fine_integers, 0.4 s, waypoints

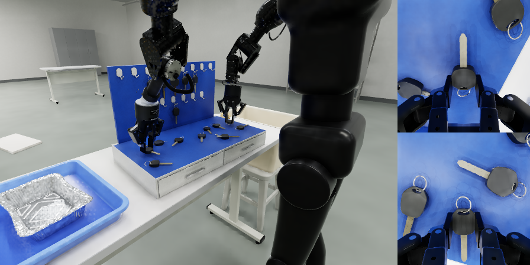R 374 -173 95, -3 15 -99, 97 26 1, 29. L 405 261 94, 14 1 -99, -14 99 -1, 33. Camera -186 624 410, 64 -67 -36, -72 -69 0
37437,-17342,9488,-18362,-24002,-1450,2860,40498,26076,9428,-2182,29934,62,3250

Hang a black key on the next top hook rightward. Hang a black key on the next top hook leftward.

38810,-16957,14097,-21149,-20851,-7027,1474,41673,25490,14251,-1664,26128,-1615,1796
